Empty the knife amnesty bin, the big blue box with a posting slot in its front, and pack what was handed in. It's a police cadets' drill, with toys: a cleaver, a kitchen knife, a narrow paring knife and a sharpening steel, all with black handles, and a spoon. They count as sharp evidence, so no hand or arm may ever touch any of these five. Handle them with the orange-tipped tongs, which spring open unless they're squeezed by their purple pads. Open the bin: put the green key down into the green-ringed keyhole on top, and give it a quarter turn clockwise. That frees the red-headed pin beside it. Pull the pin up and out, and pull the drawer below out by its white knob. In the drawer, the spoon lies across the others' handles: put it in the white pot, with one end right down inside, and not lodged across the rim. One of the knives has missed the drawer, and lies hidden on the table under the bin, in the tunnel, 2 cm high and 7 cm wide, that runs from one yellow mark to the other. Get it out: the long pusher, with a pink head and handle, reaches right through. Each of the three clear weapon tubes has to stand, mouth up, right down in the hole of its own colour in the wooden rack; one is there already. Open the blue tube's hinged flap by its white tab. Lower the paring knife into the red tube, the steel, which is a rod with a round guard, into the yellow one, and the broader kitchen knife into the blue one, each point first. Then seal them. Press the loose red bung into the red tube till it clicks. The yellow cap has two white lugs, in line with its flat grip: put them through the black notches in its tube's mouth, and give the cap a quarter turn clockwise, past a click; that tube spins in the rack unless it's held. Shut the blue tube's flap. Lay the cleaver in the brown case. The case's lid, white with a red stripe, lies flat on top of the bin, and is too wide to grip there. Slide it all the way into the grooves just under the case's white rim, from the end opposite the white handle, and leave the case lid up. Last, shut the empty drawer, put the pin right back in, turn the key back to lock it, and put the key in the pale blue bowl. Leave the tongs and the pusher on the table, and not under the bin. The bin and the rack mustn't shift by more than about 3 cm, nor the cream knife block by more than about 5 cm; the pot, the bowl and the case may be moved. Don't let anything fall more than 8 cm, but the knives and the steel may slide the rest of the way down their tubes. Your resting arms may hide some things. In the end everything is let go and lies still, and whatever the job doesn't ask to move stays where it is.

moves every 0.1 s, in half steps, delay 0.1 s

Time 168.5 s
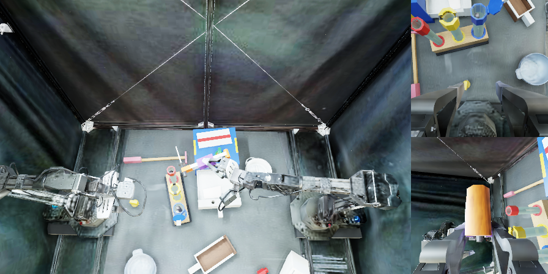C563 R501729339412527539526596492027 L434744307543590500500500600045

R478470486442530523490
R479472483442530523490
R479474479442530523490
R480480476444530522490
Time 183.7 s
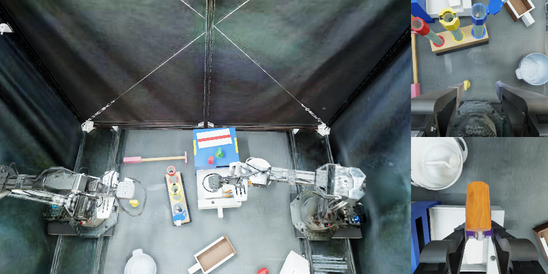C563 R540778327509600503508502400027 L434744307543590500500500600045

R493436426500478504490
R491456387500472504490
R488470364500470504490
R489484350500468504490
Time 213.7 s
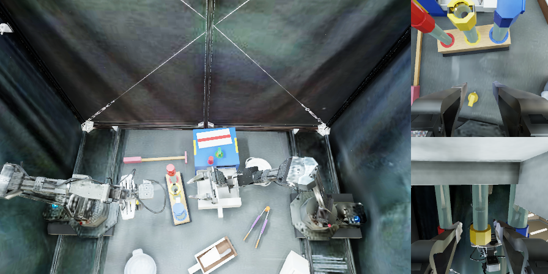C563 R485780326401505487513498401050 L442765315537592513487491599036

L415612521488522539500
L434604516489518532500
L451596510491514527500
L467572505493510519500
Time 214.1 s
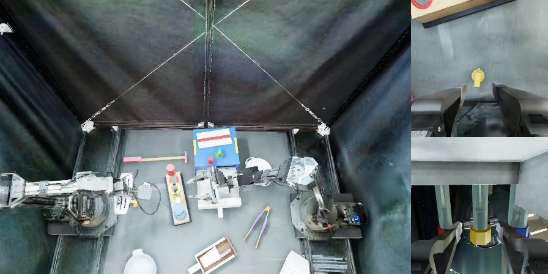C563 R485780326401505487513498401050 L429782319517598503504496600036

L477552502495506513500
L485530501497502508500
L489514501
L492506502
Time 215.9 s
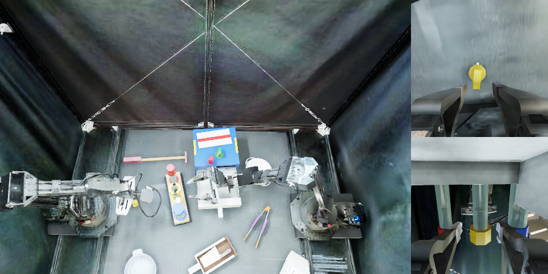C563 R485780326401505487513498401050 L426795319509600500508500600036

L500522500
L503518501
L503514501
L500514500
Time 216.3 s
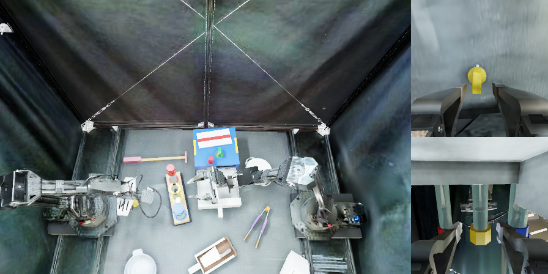C563 R485780326401505487513498401050 L426798319509600500508499600036

L500514500
L500514500
L503512501
L503506501
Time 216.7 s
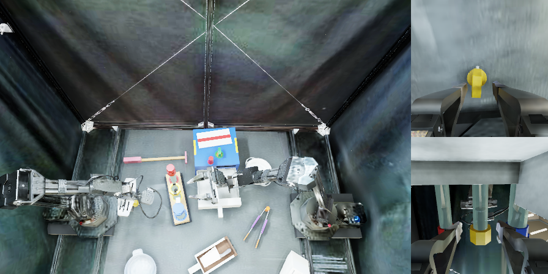C563 R485780326401505487513498401050 L426800319509600500508500600036

hold
hold
hold
L500502500501498497464
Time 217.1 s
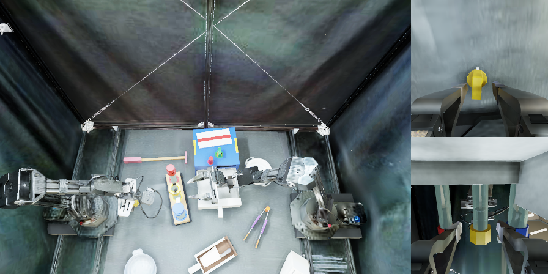C563 R485780326401505487513498401050 L426801319509600500508500600036

L500502500499498498464
L500500500499500498479
L500498500500500500488
L500498500500500500488
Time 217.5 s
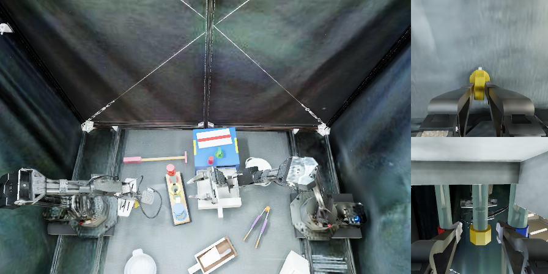C563 R485780326401505487513498401050 L426801319510600499508500600013

L500498500500500500488
R486498498 L502472499
R471502494 L503444501
R458504491 L517404503499482498490
R455504488 L530378503498466496490
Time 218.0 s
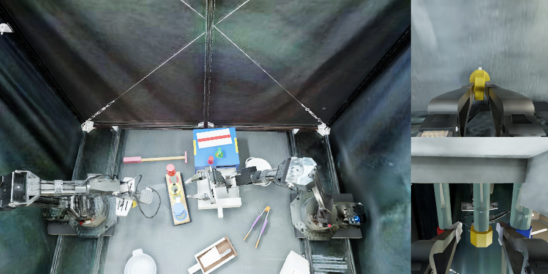C563 R482779326401505487513499401050 L425796319508600499506501600013

R455504488 L543364506497450495490
R455504490 L552360506498444492490
R458504491 L563370506498440492490
R461502492 L568380508498440492490
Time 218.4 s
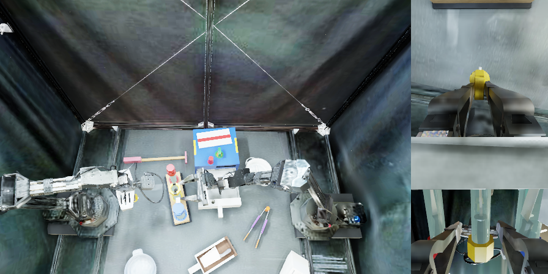C563 R474780324401505487513499401050 L431774319511599501473502596013

R475502494 L572398508497440493490
R488500497 L575412509497440493490
R495500498 L577428508498440492490
L579438507498440492490
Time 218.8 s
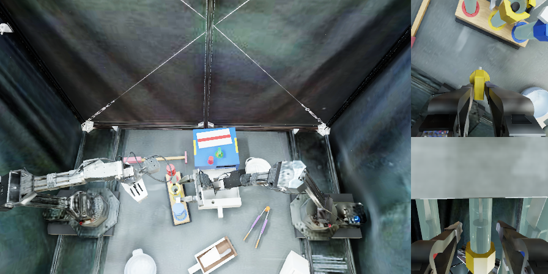C563 R470780324401505487513499401050 L442758320513599503436505577013

L579450507498440492490
L579460509498440492490
L578470510498440492490
L575478509498440492490
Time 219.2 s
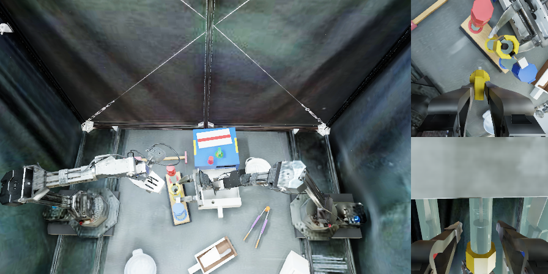C563 R470780324401505487513498401050 L455751321513599507411509545013

L571486509498440492490
L568490508500442491490
L558494506500448491490
L548496504500454491490
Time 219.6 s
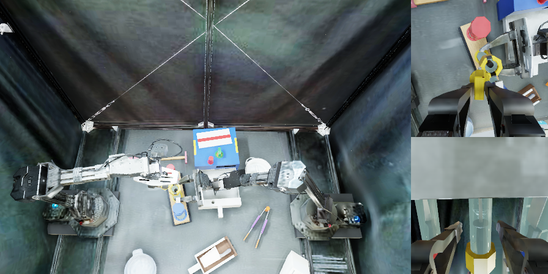C563 R470780323401505487513498401050 L466751322512599510401511506013

L537502503501464493490
L529508501501474493490
L521514501502488495490
L513522498
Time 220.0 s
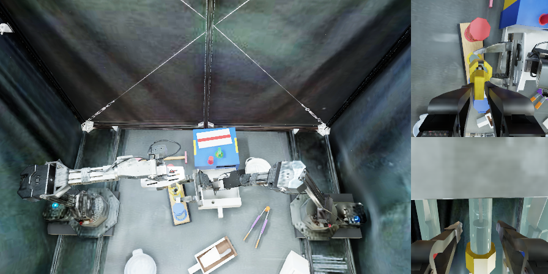C563 R470780323401505487513498401050 L472753323512599512402514483013

L505518497
L504508498
hold
L501498497
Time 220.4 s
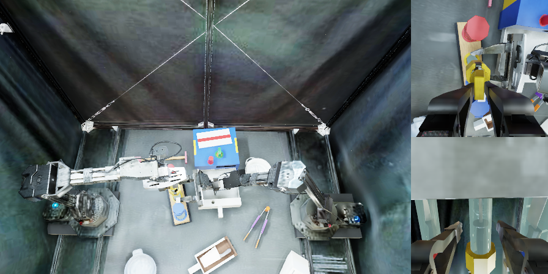C563 R470780323401505487513498401050 L473756323513598513403515482013

L501498497
L501496497
hold
hold
hold
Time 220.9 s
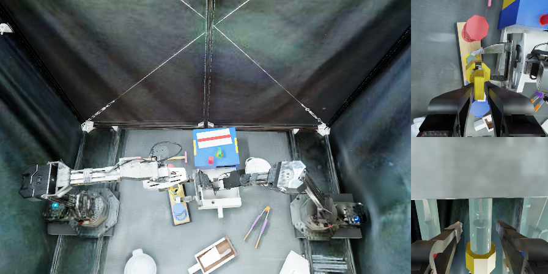C563 R470780323401505487513498401050 L473756323513598513403515483013

R501500502500500500460
R500500500500500500460
R501500502500500500464
R501500502500500500470
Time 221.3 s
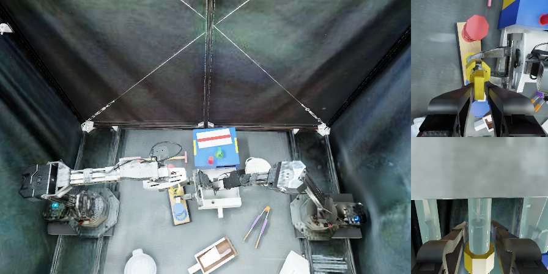C563 R470780323401505487513498401032 L473756322512598513403515483013

R501500502500500500470
R501500502500500500470
hold
hold
hold
hold
L501498502499498498490
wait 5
L501504502
L501510502
L498512501
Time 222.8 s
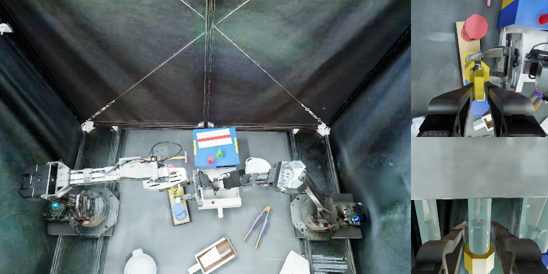C563 R470780323401505486514498401032 L473756322514598513403516483013

L494514501499498507490
L491514500500498513490
L494516501498498519490
L503512501496500520490
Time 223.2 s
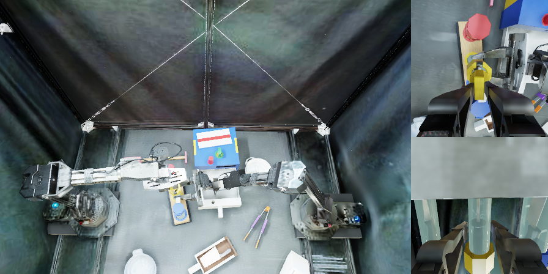C563 R470780323401505486514498401032 L472757322510599513402512482013

L505512502497500517490
L506514504499500516490
L506514504498500514490
L505514502498502510490
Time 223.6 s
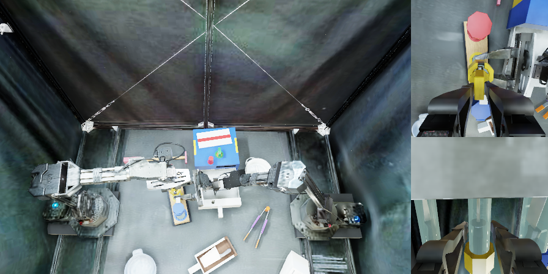C563 R470780323401505486514498401032 L473759322502599511402504481013

L504516503499502507490
L501518502
L501518502
L501516502
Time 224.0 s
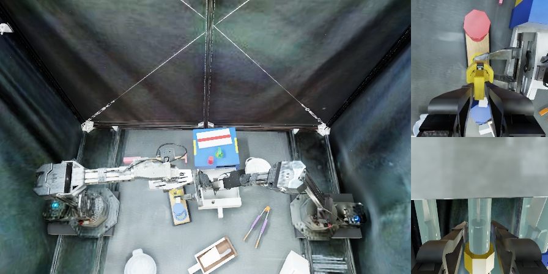C563 R470780323401505486514498401032 L474760322498599511402500481012

L499514503
L499514503
L496512502
L496512502
L496512502
L498510501
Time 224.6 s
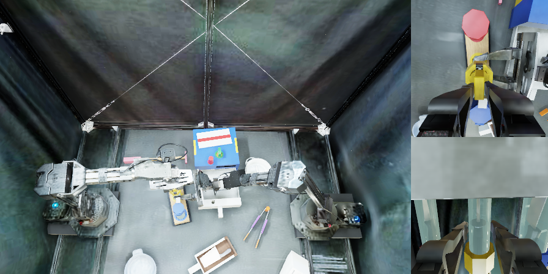C563 R470780323401505486514498401032 L474761322498599511402500481012

L498506501
hold
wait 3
L498502501499508503490
L496502502499516503490
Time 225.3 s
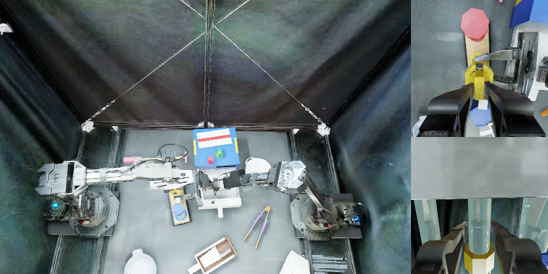C563 R470780323401505486514498401032 L474762322497599511402499483012

L498502501499528503490
L498500501501536502490
L498500501500540500490
L497500499500542500490
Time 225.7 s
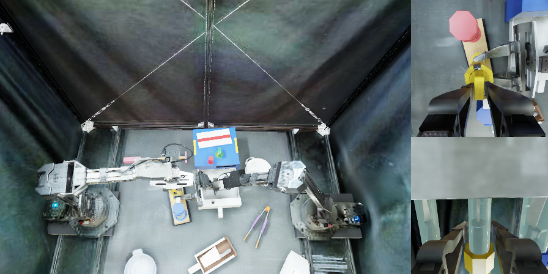C563 R470780323401505486514498401032 L474762323498599511400498502012

L497500499500542500490
L497500499500542500490
L497500499499542498490
L497500499499542498490
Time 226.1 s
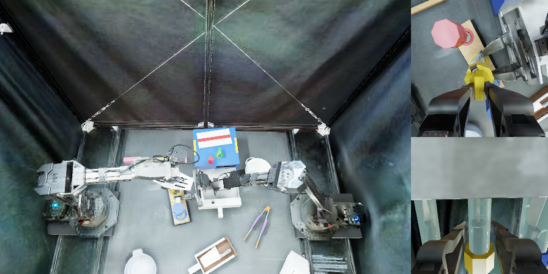C563 R470780323401505486514498401032 L473762323501599510404498529012

L497500499499542498490
L499500498500542500490
L499500498500542500490
L499500498499542498490
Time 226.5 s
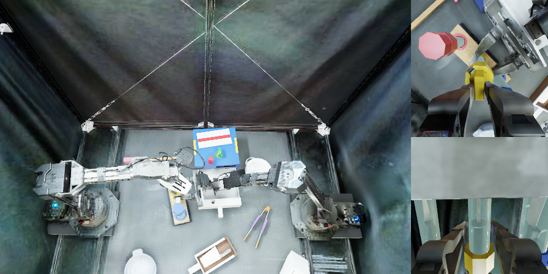C563 R470780323401505486514498401032 L472762324504599509416499555012

L499498498499542498490
L499500498499542498490
L499500498499542498490
L499500498499542498490
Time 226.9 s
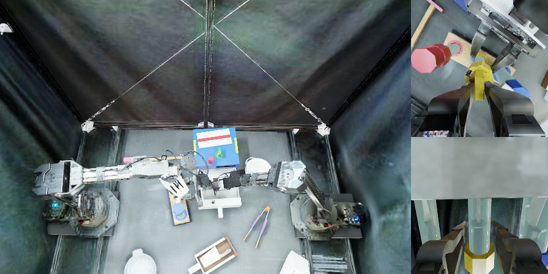C563 R470780323401505486514498401032 L472762324507599508432499573012

L499500498499540498490
L499500498499542498490
L501500497499542498490
L501498497499542498490
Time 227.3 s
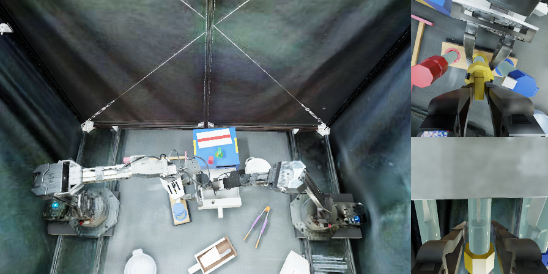C563 R470780323401505486514498401032 L472762325509599505458499591012

L500500496499536498490
L500500496499532498490
L500498496499526498490
L500498496498520501490
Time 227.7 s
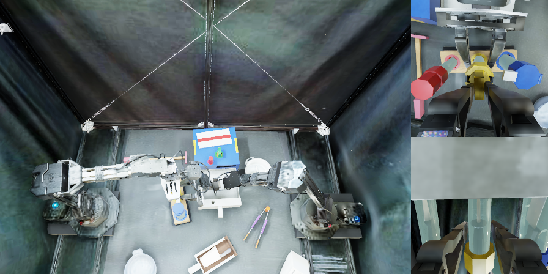C563 R470780323401505486514498401032 L472762326511599503480499598012

L500498496498510501490
L500500496
L502500495
L502500495
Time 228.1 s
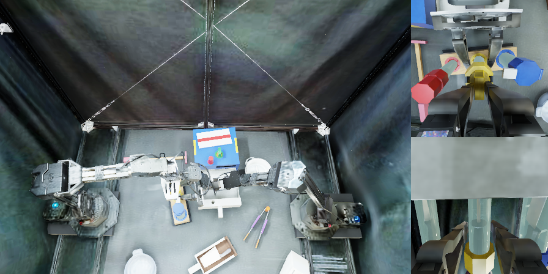C563 R470780323401505486514498401032 L472762326511599502486499599012

L502500495
L502500495
L502500495
L502500495
R500500500500502500522 L502500495498502501518
R501500497499500498522 L502500495498502501518
R499500498500500500518 L502498495499500498514
L504494498
L504494498
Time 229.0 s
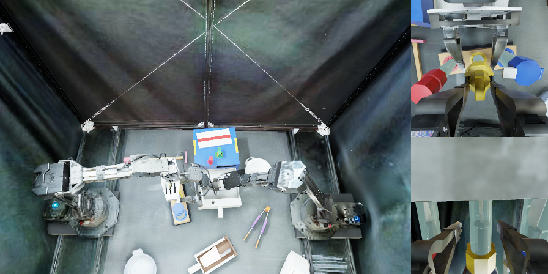C563 R470781324401506487513498401052 L472763326510600501487500599029

L501494497
L501494497
R527498505 L499472498
R553496508 L496448502
R572482512499498503509 L502432490503496496516
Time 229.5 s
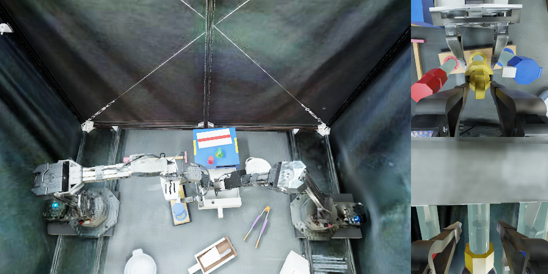C563 R471781323401506486513497401052 L472762325510600501487500599029

R580470515499498503509 L508428480505494491516
R569440505495494504505 L522444448507490486508
R557418489492488506500 L528458425507488481500
R549388472488482508500 L541476394509486476500
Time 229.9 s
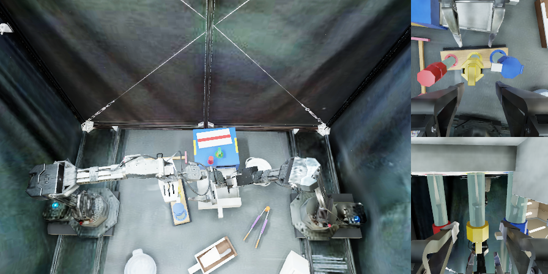C563 R485775324401504484516495401060 L473752320514599504480499598044

R548370466489478510500 L548488378509486473500
R549362468490478507500 L549506370509486476500
R552366471491478504500 L548522369509488478500
R555368476493478499500 L547544376508486480500
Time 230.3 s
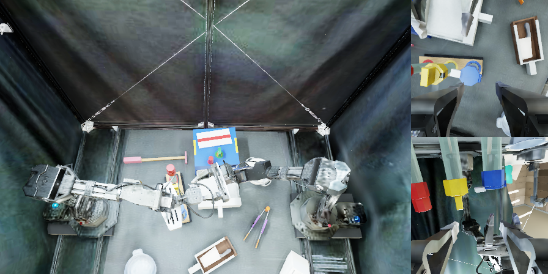C563 R493751317405497470530488405060 L480751298527596511469498595044

R558370481495476494500 L546556378508488480500
R550390498499482485500 L544574388509488482500
R542406513503488479500 L541584396509490482500
R530434535502498468500 L538598407510490484500
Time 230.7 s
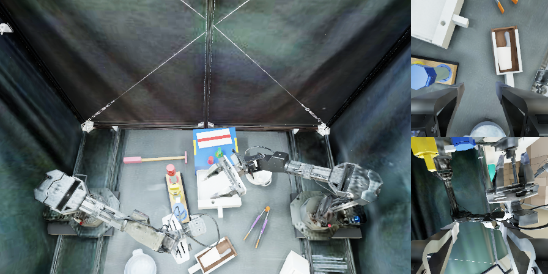C563 R502731313409499458541481411060 L487760279535592517460498592044

R522456551502506462500 L535608415510490484500
R516482572500518453500 L528614429509492487500
R512498585498526450500 L524614442509494487500
R509514598497532451500 L518600458508496489500
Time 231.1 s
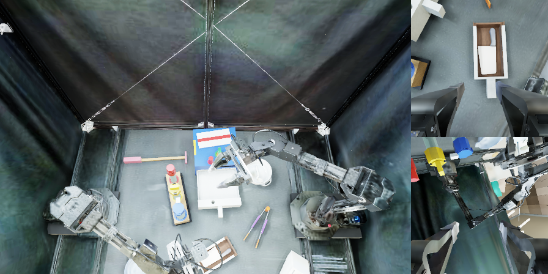C563 R509723321411523460531467411060 L493780262543587525451499587044

R509524602495536452500 L512588470507496492500
R509536607493540452500 L507562483506498495500
R509546607491544453500 L505546491505500496500
R509554607492546455500 L503524496
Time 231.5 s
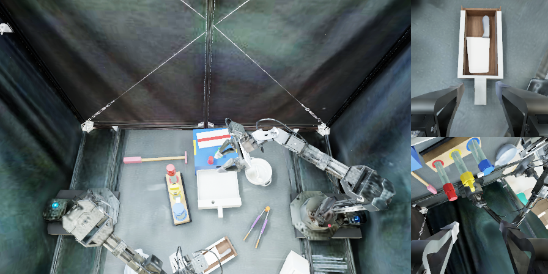C563 R512728337416549476499455410060 L495794256546584528448499586044

R512556605494548459500 L501512502
R514558604493550461500 L499506503
R517560605494552463500 L499504503
R520564603494552465500 L497504504
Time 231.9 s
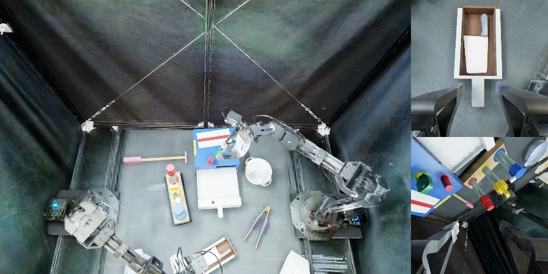C563 R515739353428569495461454420060 L496796256547584528448500586044

R521566601496554464500 L499504503
R522566598500556467500 L499502503
R523566595502554468500
R521570590506554471500
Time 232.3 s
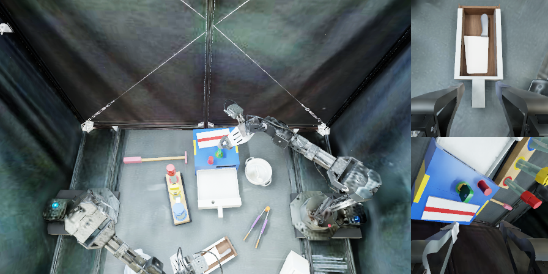C563 R521751368447584513427463442060 L496796256547583529449499586044

R520570584508554474500
R513564574511548477500
R507558565515542480500
R499548554515532484500
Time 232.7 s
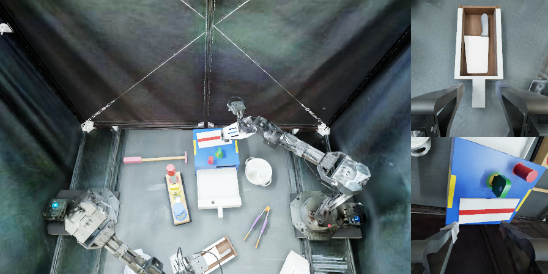C563 R527763382470591529407478471060 L496796256547583529449499586044

R493542545515526489500
R490528536514518493500
R486520527512512497500
R486508518508504498500
